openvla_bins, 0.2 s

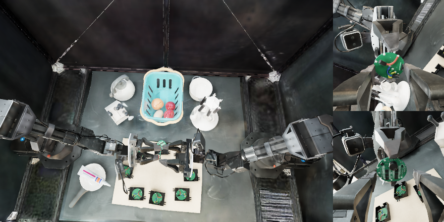R -11 159 741, -99 -13 5, 12 -63 77, 54. L -31 155 739, 99 12 -2, -9 77 63, 41. Camera 959, 1 -34 -94

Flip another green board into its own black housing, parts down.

148 122 130 127 129 125 218 128 128 128 128 128 128 128
